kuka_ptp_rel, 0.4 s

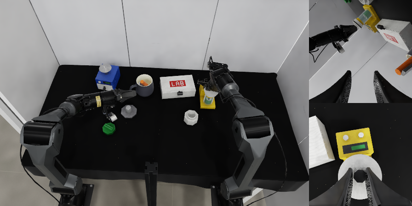R joints 10 101 -81 -16 47 30, 445 -267 129, 49 -10 -87, -20 -98 -1, 16. L joints -4 92 -49 81 -63 84, 349 91 189, 38 -90 -19, 59 40 -71, 30. Camera -243 -19 961, 58 1 -81, 2 -100 0

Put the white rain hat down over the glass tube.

R: PTP_REL {A1 1.46, A2 -2.52, A3 6.99, A4 -7.95, A5 -7.72, A6 8.41}
R: GRIP(1.6)
L: GRIP(30.3)
